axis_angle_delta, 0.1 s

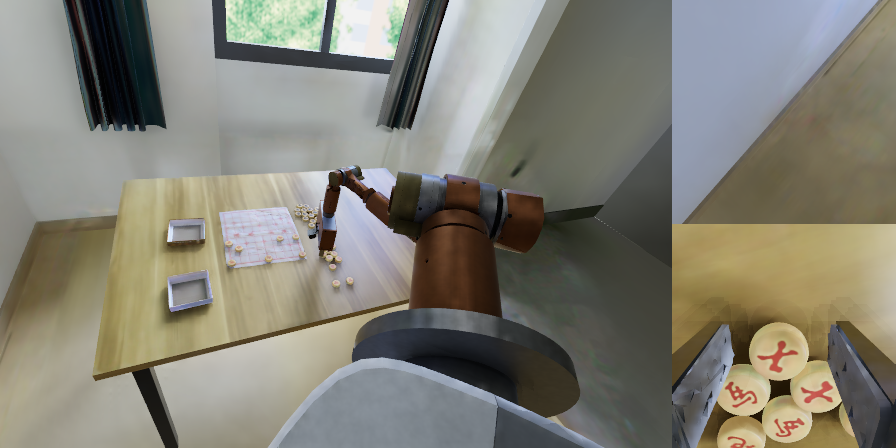R 451 -796 31, 0 0 -100, 55 -84 0, 33. L 611 472 -73, 65 2 -76, 2 -100 -1, 84. Base. Head -62 45. Camera 140 -46 778, 27 -74 -61, -87 -47 17

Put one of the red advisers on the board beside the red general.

right position: -0.1 0.1 -1.0; gripper: 3.1
left position: 0.0 0.0 0.0; rotation: -0.96 -0.02 0.27 0.1; gripper: 8.3
base: 0.0 0.0 0.0
